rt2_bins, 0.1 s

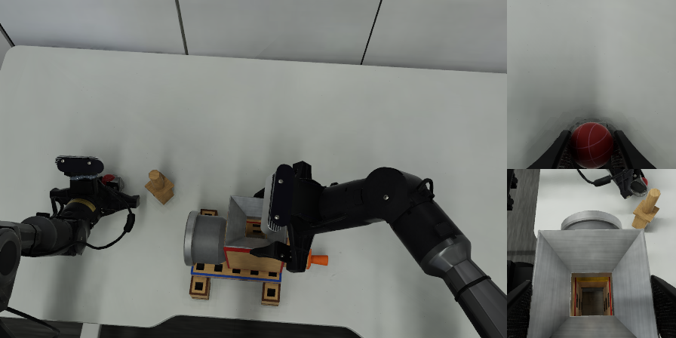R 249 -7 241, 0 70 -71, 100 0 0, 79. L 374 306 23, 70 0 -71, 0 -100 0, 28. Camera 28 -14 943, 40 4 -92, 9 -100 0

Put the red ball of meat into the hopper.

0 128 128 126 127 127 128 160 128 128 128 128 128 128 255
